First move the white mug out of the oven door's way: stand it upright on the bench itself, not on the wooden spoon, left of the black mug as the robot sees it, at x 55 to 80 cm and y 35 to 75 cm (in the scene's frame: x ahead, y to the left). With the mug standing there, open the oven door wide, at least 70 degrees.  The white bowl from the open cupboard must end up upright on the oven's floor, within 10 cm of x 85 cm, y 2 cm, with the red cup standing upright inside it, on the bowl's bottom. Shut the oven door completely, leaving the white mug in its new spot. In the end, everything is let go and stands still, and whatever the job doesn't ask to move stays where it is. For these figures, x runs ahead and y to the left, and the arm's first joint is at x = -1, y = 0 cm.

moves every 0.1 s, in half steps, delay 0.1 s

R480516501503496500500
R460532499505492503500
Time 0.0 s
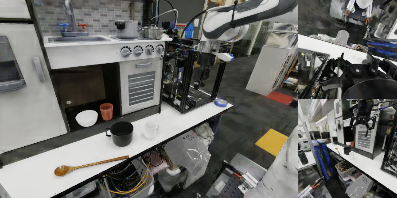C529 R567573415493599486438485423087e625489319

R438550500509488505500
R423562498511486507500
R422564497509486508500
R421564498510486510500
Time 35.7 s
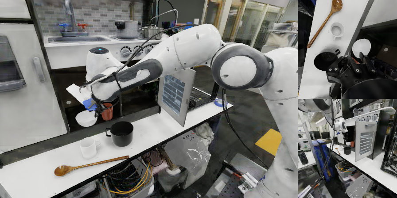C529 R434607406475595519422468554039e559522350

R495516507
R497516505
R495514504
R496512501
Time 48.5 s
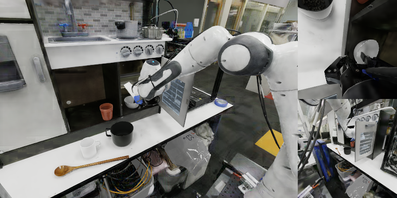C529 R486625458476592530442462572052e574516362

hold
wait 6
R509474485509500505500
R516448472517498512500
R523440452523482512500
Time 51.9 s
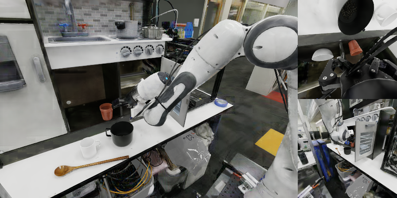C529 R463605421437565542429473435087e576506346

R448504491551468489500
R451504494544480490500
R454502494538494492500
R456498494527516496500
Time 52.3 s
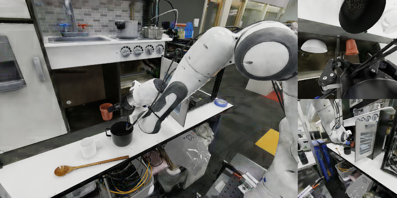C529 R457606419436561547436492423087e567510339

R457494489519532498500
R457492486513538500500
R454488486511538501500
R458484496513532503500
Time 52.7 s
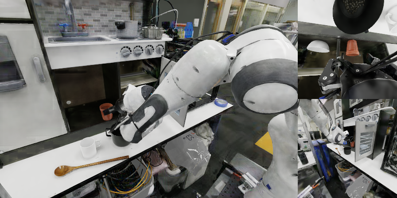C529 R454608417447560560424498435087e557517321

R462480508515534503500
R465482514515538503500
R466480512515536503500
R465476508517522504500
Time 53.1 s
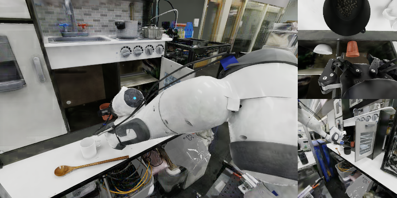C529 R453609416460562567414499450087e550530301

R468476505517512504500
R479478509512506505500
R486476511509504505500
R487472506507502505500
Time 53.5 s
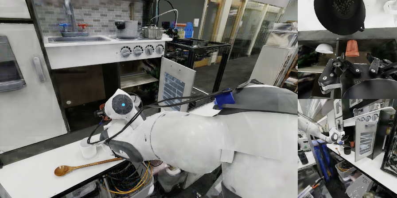C529 R450610417465558573410501456087e546542292

R487474500504500505500
R487480497
R493488495
R498496494
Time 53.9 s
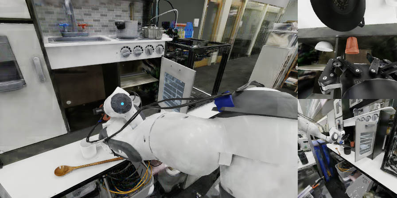C529 R448606418464556574410500457087e546543292

R502502496
R503502497
R504502502
R504502502
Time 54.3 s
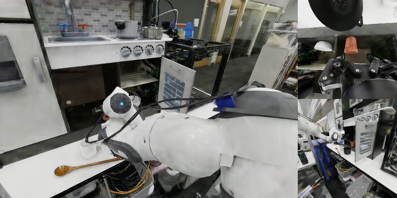C529 R448606417464556574410500456087e546543292

R504502502
R504502502
R504500502
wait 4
R495510519
R489522537
R482536556
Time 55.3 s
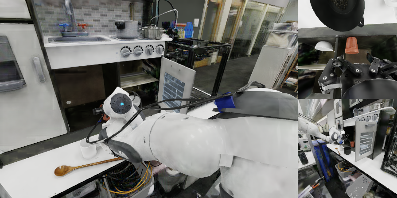C529 R449607418464556575410501457087e546544292

R469548569
R457554577
R448554579
R453540559
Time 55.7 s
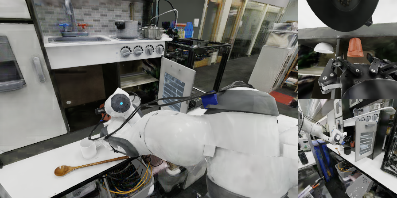C529 R448613426466558575409501458087e543547299

R458528540504496505500
R465516521503496503500
R471510509
R475508505
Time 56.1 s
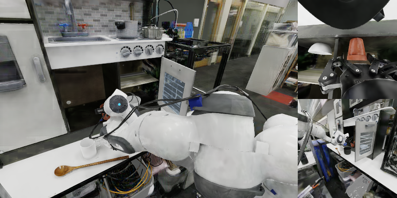C529 R445616432466557575409502458087e540552305

R481506505
R485506507500498503460
R486506509500498503460
R486506509500498503460
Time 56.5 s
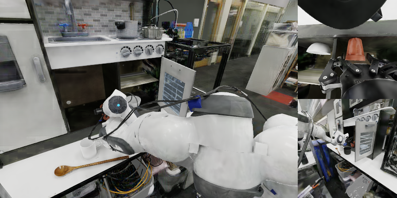C529 R444616432466556575410502457080e540552305

R488506507500498503460
R491506505500498503460
R494506502500498503460
R496508498498500501460
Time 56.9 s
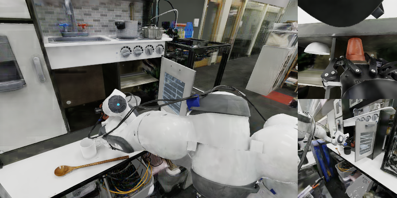C529 R442616433465556575410501457071e539553307

R499508496
R501508494
R502508496
R503508495
R505478491
R508450488
R522436467
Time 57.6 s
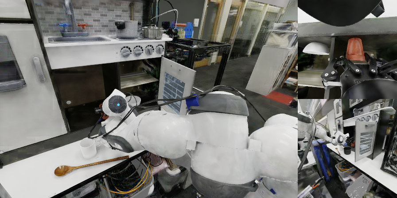C529 R442616433464556575410500457071e539553307

R539424447
R556422433
R573430419
R583438416496504495490
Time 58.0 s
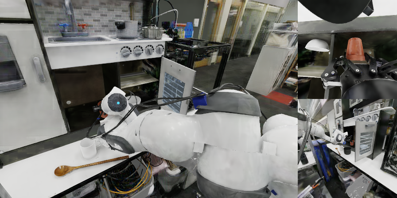C529 R443610428463554575410500456071e541549302

R590444418496504495490
R606452443497504497490
R621458470
R620460494496502498490
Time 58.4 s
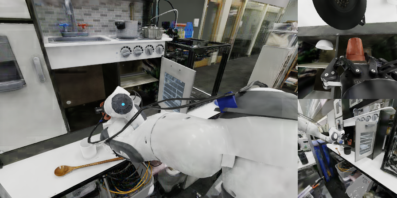C529 R451604417464554576410501457071e547542291

R619464521496498498490
R613468536494494499490
R605474543493492501490
R601480547493490501490
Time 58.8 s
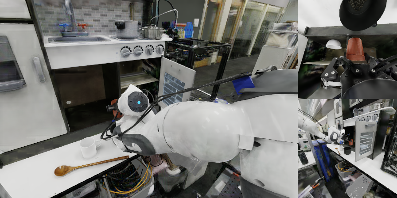C529 R465602420466554577409503458071e551533292

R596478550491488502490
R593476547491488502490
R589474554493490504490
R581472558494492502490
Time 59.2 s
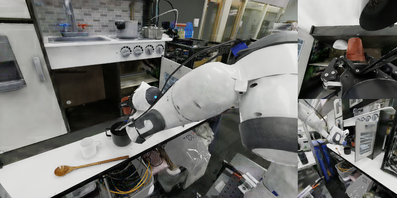C529 R477603430464554576411503455071e555520306

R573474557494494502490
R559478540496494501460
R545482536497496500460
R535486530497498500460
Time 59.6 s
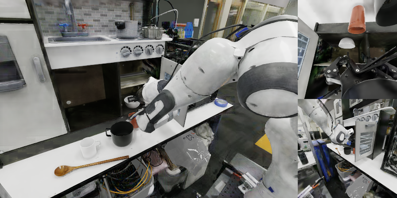C529 R485601439462555574411501454047e560513320

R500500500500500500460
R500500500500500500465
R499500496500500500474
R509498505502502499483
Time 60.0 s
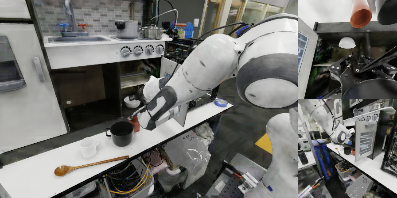C529 R484601440460556573412499452012e562511323

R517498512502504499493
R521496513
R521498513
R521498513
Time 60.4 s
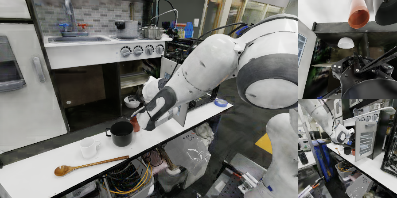C529 R483601439460556572412499452000e562511323

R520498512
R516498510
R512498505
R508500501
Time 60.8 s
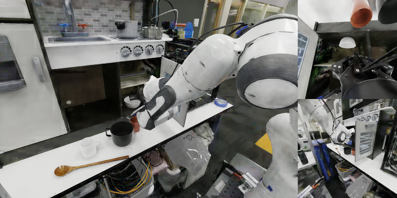C529 R485601441461556573411499454000e562512323

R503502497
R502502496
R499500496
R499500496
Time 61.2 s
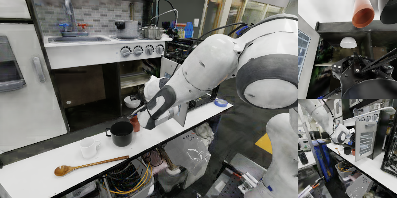C529 R486601442462556574411500454000e562512323

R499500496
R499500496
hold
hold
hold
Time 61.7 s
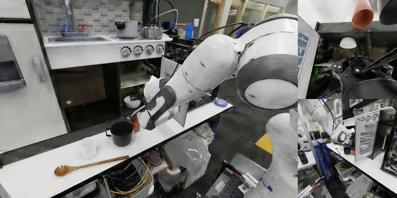C529 R485601441461556574412500453000e562512323

hold
R501512492490512498514
R500524482480522498512
R496536470473530496523
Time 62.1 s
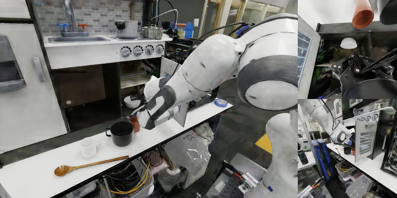C529 R487602441464558573410499457006e561512320

R485538466471534496514
R481538471471538496525
R483538480473540496517
R489538486475542495525
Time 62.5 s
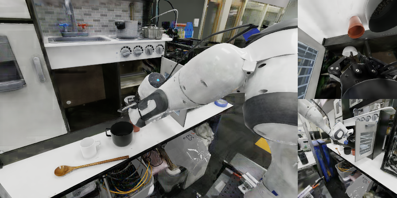C529 R487608434476572566404495472027e558517307

R493542488475542492520
R494542487474544493524
R496542485472544492515
R496538485474540493525
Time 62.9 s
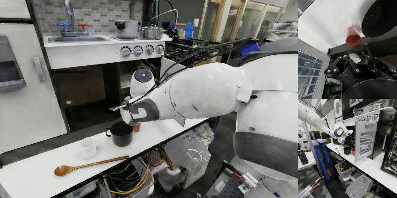C529 R487614429491582557401494492053e553525300

R497534490478536492518
R497530497481530492510
R499520506486522493500
R500518510489520493513
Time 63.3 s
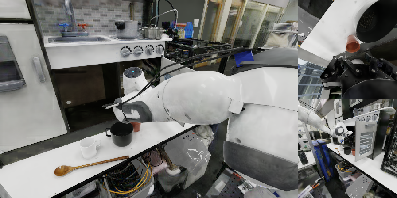C529 R486619425500588547400496508075e550529300

R501518507489520493513
R500520503488520495511
R498522501488520495500
R498522501486520493500
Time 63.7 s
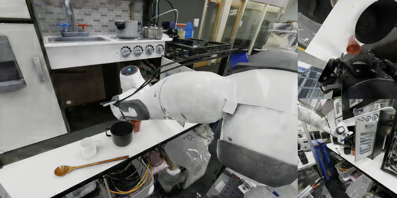C529 R487620423504591542401498516087e549531302

R498520504489516493500
R499516508495510494500
R499514511498508494500
R500512510499506496500
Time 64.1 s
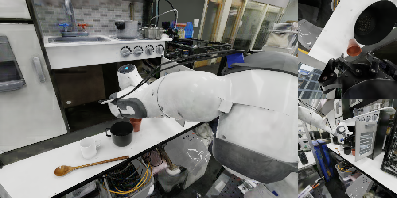C529 R486621423507592537402499521087e548531303

R499512508499506496500
R500512510499506496500
R499510508
R499506508
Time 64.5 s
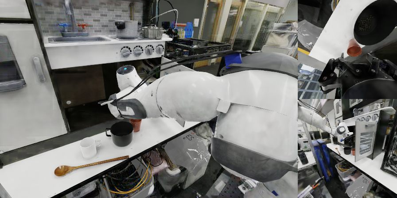C529 R487622423509592537403501523087e548532304

R498502504
hold
hold
R502500496
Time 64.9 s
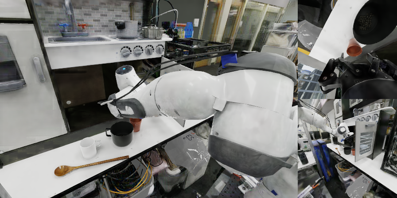C529 R486623424510592537403501524087e547532306

hold
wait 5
R506526508
R507552518
R509578529
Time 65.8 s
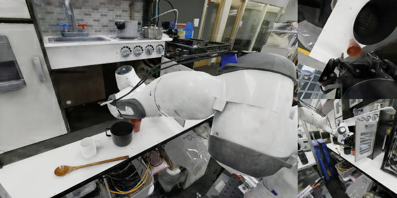C529 R487624424511593536403502524087e547533307

R507592543
R503572542
R497546534
R497536521
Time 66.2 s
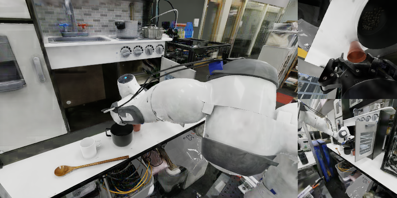C529 R489634427512592537403503525087e545536309

R488520517499496506500
R484510516499496506500
R483504514499496506500
R484502516499496506500
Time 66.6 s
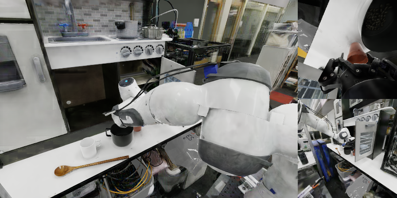C529 R490637428513592536403504525087e544538310

R486504514499496506460
R486504514499496506460
R487504513501496504460
R492504509500498503460
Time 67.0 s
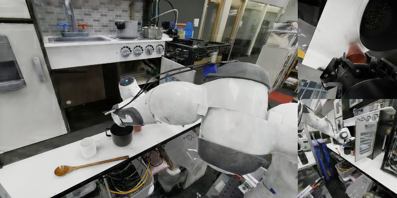C529 R489637429511593536403502524074e544538311

R495504504501498502460
R497504500500498500460
R499504498500500500460
R500504497
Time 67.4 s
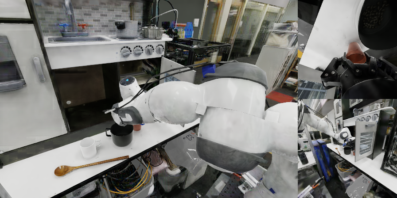C529 R488637430510593536403501523072e543538312

R500504497
R500504497
R500504497
R502474499500494500490
R501444502500486500490
R500400500500476500490
R501360494498470501490
R499330483497466500490
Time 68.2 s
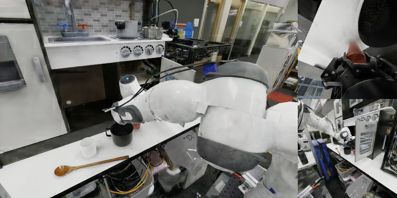C529 R487633432508592539401502516072e544536312

R502322467493464501490
R514372463492474499490
R523424462489486499490
R530468470489494496490
